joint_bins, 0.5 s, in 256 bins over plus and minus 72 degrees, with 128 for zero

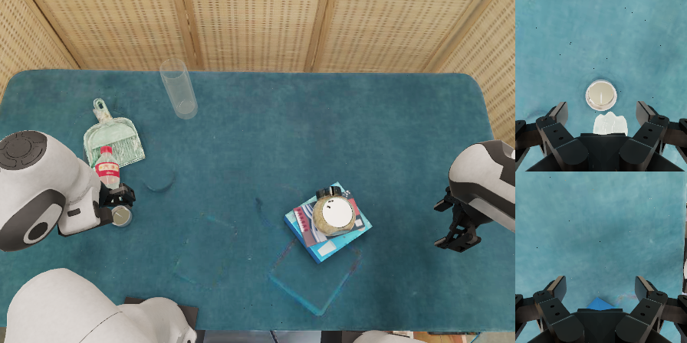R joints -14 -15 -6 -161 6 132 28, 299 -338 124, -18 18 -97, -97 12 20, 80. L joints -30 -79 87 -170 84 100 89, 240 395 85, -1 -1 -100, -45 89 0, 80. Camera 79 35 871, 36 4 -93, 14 -99 1

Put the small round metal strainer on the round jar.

128 128 128 128 128 128 128 241 127 129 129 128 129 129 128 241
